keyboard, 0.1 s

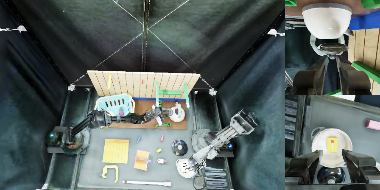R 320 1128 39, 4 98 -21, -98 0 -18, 43. L 221 1117 412, 92 18 34, -34 -1 94, 14. Camera 1228, 2 90 44, 100 -2 0

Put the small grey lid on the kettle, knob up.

L> d2 w1 x14
